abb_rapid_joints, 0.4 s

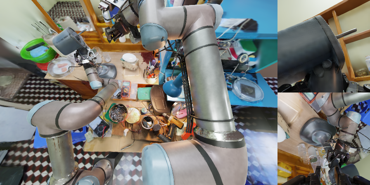R joints 98 -57 38 -99 -51 -26, 737 150 515, 27 68 -68, -75 60 29, 30. L joints 85 -37 74 -243 -63 204, 841 438 378, 84 39 38, 47 -87 -16, 61. Camera 305 -13 790, 41 3 -91, 3 -100 -2
T_ROB_R: MoveAbsJ [98.2,-56.7,37.9,-98.6,-51.0,-25.9], vmax, fine, tool0;
T_ROB_R: g_MoveTo 29.6;
T_ROB_L: MoveAbsJ [84.6,-36.8,74.5,-243.5,-62.8,203.5], vmax, fine, tool0;
T_ROB_L: g_MoveTo 61.4;

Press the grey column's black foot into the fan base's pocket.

T_ROB_R: g_MoveTo 29.8;
T_ROB_L: MoveAbsJ [84.6,-36.8,74.8,-243.3,-62.8,203.5], vmax, fine, tool0;
T_ROB_L: g_MoveTo 26.8;
